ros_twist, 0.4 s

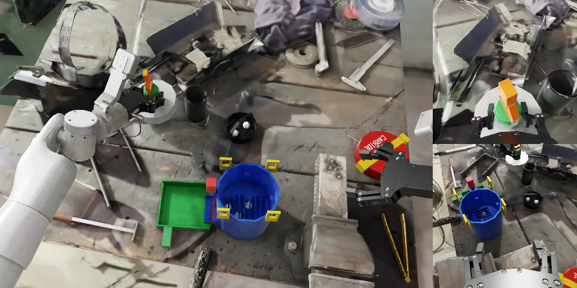R 466 -114 272, 25 78 -57, 95 -31 0, 71. L 688 334 94, 81 -26 -52, -31 -95 0, 39. Camera 169 87 879, 46 7 -89, 16 -99 0

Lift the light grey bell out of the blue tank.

right_twist: {linear: {x: 0.000, y: 0.000, z: 0.000}, angular: {x: 0.00, y: 0.00, z: 0.00}}
right_gripper: {position: 0.071}
left_twist: {linear: {x: 0.000, y: 0.001, z: -0.037}, angular: {x: 0.00, y: 0.00, z: 0.00}}
left_gripper: {position: 0.000}
